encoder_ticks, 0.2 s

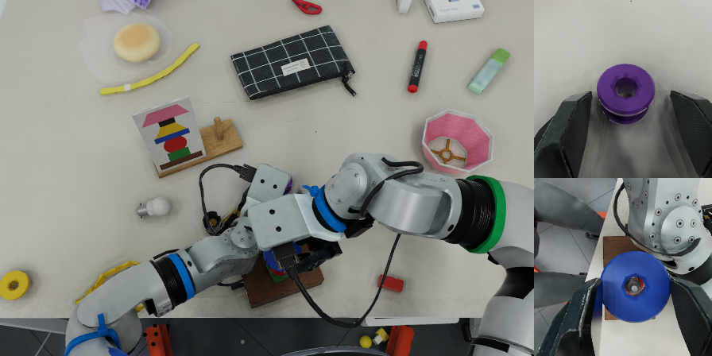R joints -95 -51 57 -20 55 64 57, 227 -12 138, -9 50 -86, 98 18 0, 50. L joints -61 35 -73 6 -74 12 32, 369 -38 17, 71 -49 -50, -56 -83 1, 55. Camera 76 32 671, 43 -7 -90, -15 -99 0
968,1472,2702,1818,2673,2778,2692,50,1352,2441,1216,2115,1206,2179,2415,55

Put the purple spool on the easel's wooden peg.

1015,1480,2721,1801,2650,2755,2654,39,1344,2429,1215,2155,1217,2174,2393,52
